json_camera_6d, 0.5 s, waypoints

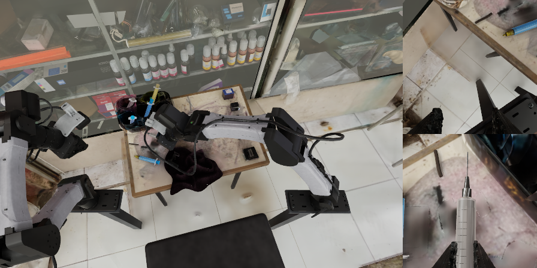R -154 12 870, -59 15 80, 37 -83 43, 14. L -375 29 715, 23 16 96, 81 52 -28, 40. Camera 837, -1 -48 -88
{"right": {"position": [-0.154, 0.012, 0.870], "rotation": [-0.723, -0.542, -0.428, 0.367, -0.826, 0.428], "gripper": 0.014}, "left": {"position": [-0.375, 0.029, 0.715], "rotation": [0.548, -0.837, 0.012, 0.806, 0.523, -0.279], "gripper": 0.040}}

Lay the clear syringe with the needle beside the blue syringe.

{"right": {"position": [-0.181, 0.032, 0.912], "rotation": [-0.732, -0.493, -0.470, 0.277, -0.846, 0.456], "gripper": 0.000}, "left": {"position": [-0.375, 0.030, 0.715], "rotation": [0.548, -0.836, 0.012, 0.805, 0.524, -0.279], "gripper": 0.040}}
